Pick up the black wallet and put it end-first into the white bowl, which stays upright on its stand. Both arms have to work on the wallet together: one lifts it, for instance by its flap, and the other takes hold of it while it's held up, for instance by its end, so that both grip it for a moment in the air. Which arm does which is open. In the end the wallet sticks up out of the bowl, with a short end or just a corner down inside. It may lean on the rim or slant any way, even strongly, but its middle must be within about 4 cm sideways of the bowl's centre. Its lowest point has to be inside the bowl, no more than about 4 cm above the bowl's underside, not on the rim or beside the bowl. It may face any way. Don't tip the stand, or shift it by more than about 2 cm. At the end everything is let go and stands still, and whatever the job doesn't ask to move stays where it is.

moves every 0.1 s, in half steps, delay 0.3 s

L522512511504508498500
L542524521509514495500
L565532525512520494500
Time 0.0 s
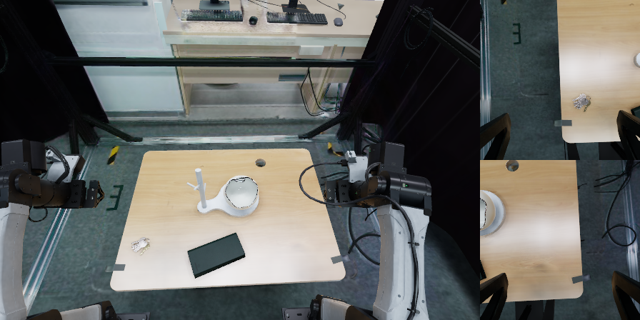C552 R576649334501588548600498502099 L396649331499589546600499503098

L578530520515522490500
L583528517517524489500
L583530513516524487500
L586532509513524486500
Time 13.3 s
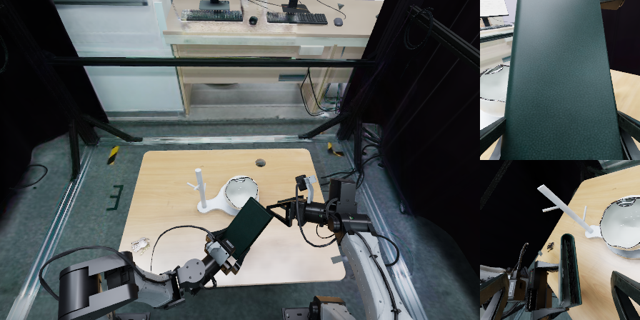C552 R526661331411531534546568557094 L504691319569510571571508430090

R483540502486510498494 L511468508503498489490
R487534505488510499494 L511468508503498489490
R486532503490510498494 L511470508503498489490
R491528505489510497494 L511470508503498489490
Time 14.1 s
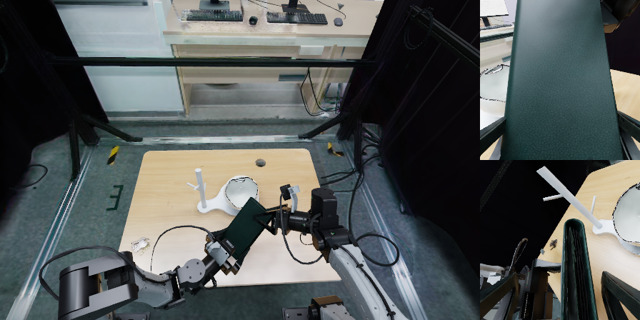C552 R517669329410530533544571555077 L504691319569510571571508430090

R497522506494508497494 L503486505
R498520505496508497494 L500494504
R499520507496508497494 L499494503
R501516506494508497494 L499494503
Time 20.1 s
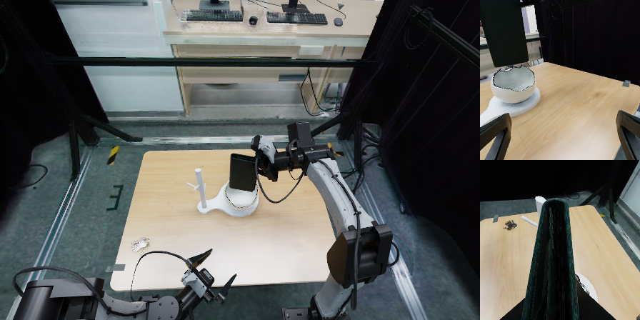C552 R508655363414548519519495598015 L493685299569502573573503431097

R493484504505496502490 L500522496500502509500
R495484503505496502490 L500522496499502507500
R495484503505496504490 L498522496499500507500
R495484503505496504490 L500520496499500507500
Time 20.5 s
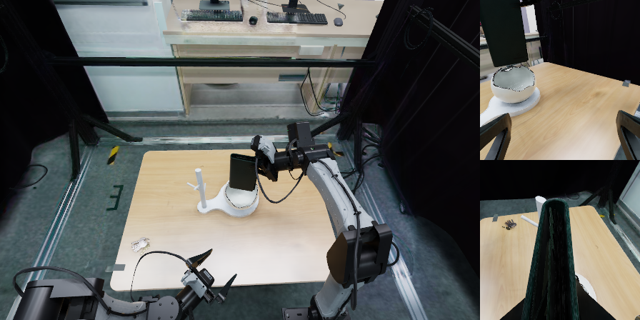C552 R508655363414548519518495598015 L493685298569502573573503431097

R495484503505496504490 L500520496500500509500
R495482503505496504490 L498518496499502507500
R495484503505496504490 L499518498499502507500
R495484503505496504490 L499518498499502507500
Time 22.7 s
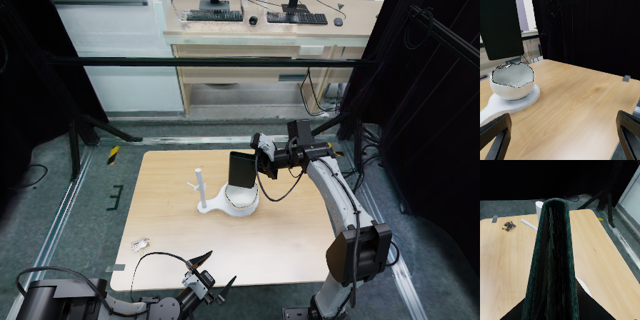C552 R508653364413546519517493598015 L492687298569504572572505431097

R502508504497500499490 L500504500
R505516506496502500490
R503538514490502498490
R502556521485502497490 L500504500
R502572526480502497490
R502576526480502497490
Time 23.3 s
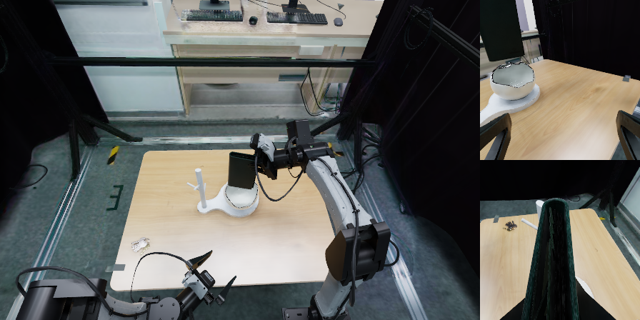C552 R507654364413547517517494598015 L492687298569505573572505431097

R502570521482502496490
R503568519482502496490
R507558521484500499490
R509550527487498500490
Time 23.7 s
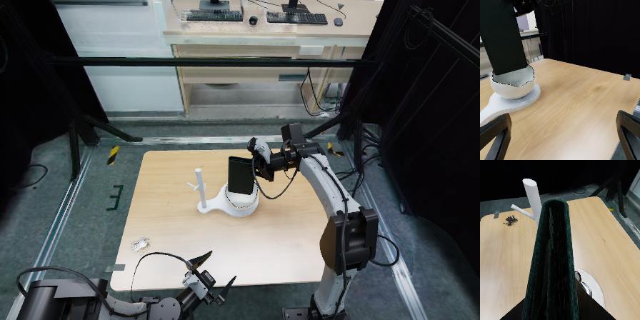C552 R507667367414550512517505598015 L492688298568505573572506431097

R512540532488498504490
R512532532491498505490
R515528528494498505490
R517522523494500505490
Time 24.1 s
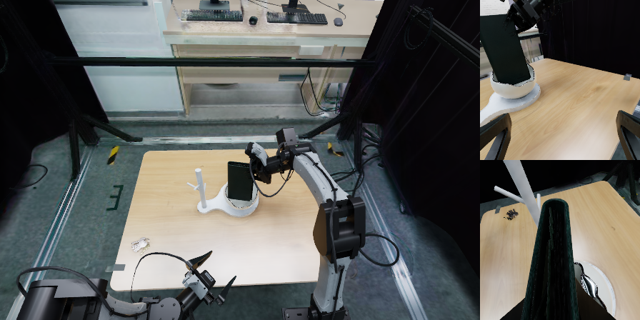C552 R506677371415552504514516598015 L492688298568505573573506431097

R515518519496500505490
R513514516495500503490
R513512516495502503490
R514510513
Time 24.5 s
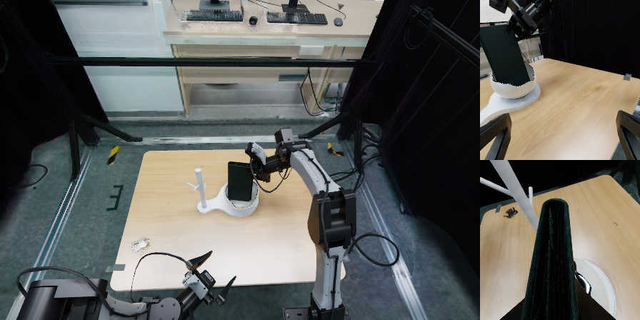C552 R506681374414551501513520597015 L492688298568505573573506431097

R514510513495502503490
R514512513495502503490
R513516516495502503490
R513514511
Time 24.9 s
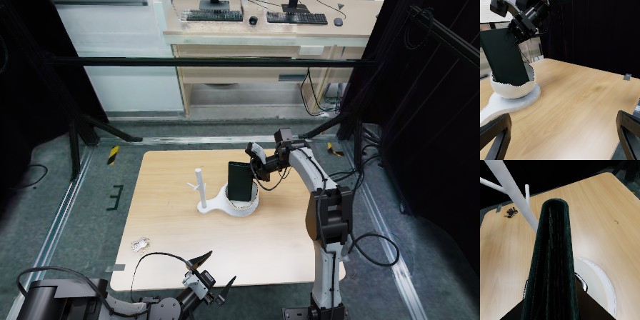C552 R506683375414550499512522597015 L492688298568505573573506431097

R514512509
R513512507
R512510505
R512510505
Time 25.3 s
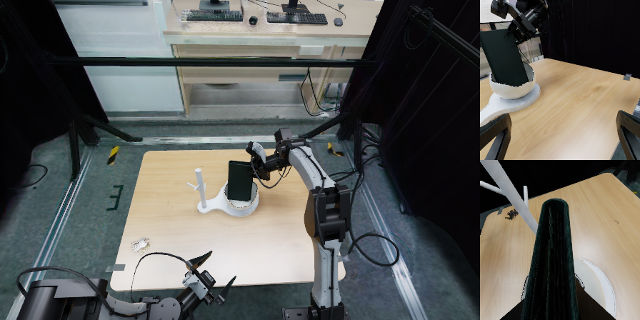C552 R507683376413549498512524596015 L492688298568505573573506431097

R512510505
R512510505
R512510505
R512510505
R512510505
R513510504
R512510505
R509508504
R505506502
R505504502
R505504502
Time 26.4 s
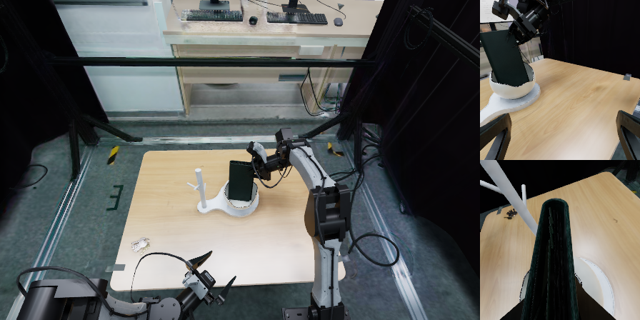C552 R507684377413549499512524596015 L492688298568505573573506431097

R505504502
R505504502
R505502502
R504502500
R504502500
R504502500
R504502500
R504502500
R504504500
R504502500500502500540
R504504500499502498540
R504504498499502498540
R501504497499500498517
R498504496499500498509
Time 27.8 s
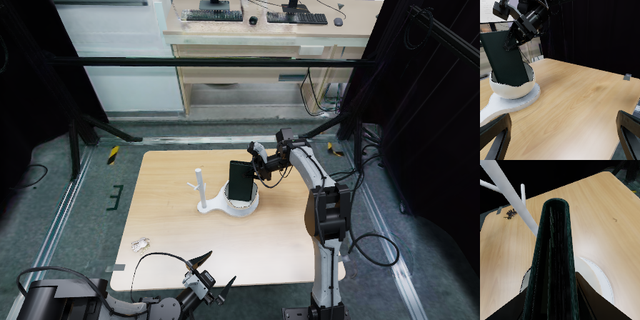C552 R508684377413549499513524596054 L492688298568505573573506431097

R498504496
R498504496
R498504496
R498504496
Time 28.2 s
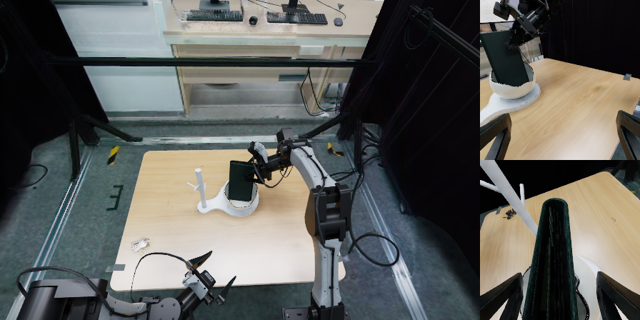C552 R508684377413549499513524596070 L492688298568505573573506431097

R503500496
R505496497498500501500
R523474501500502504500
R539450505500502509500
R555422514506504515500
R559410519510504520500
R549424517512502519500
R539440514511500517500
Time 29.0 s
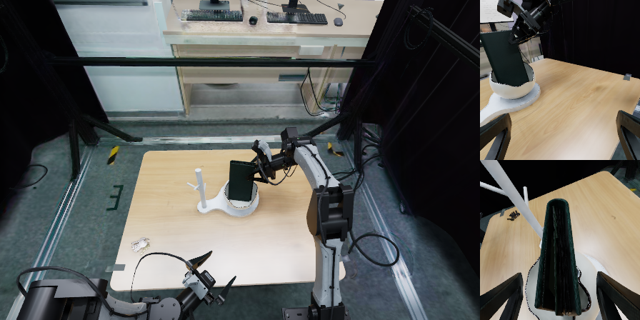C552 R514678377412547500515527595070 L492688298568505573573506431097

R518468509508496511500
R503486505506496508500
R497498504505496504500
hold
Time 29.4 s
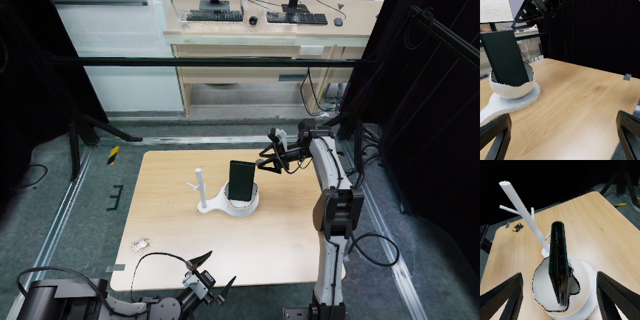C552 R522667380408540504515526595070 L492688298568505573573506431097

hold
hold
hold
hold
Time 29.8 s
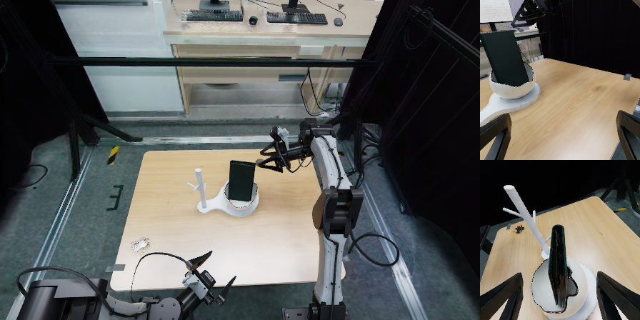C552 R522667380408538503513524596070 L492688298568505573573506431097

hold
hold
hold
hold
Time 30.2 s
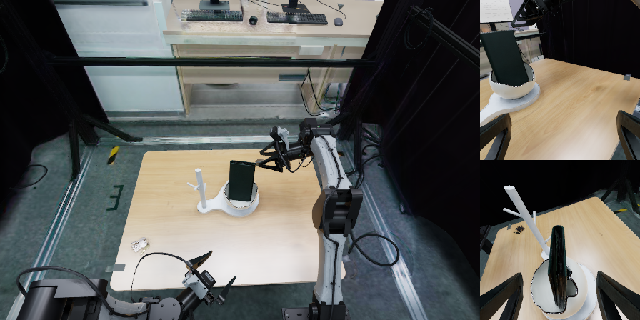C552 R522667380407538503513524596070 L492688298568505573573506431097

hold
hold
hold
hold
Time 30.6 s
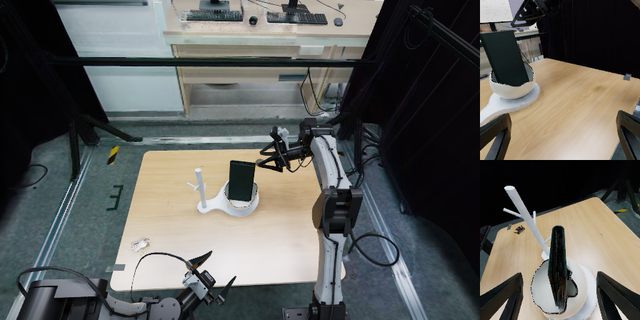C552 R522666380407538503513524596070 L492688298568505573573506431097

hold
hold
hold
hold
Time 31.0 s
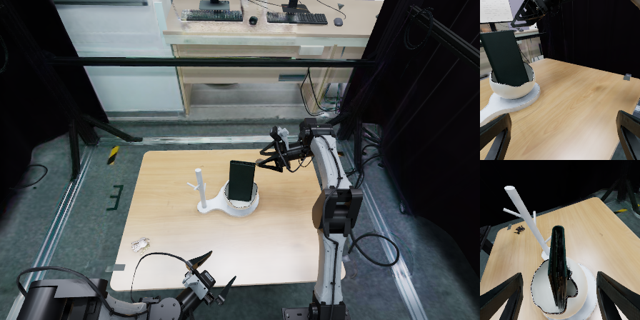C552 R522666380407538503513524596070 L492688298568505573573506431097

hold
hold
hold
hold
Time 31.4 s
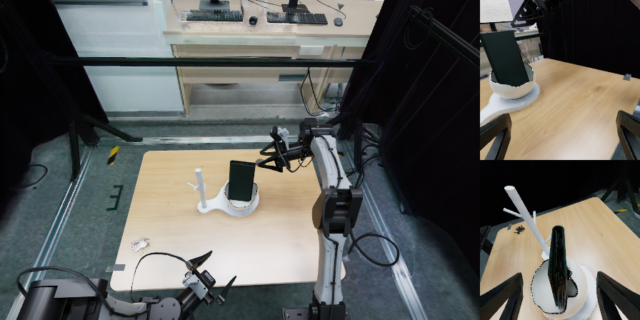C552 R522666380407538503513524596070 L492688298568505573573506431097

done
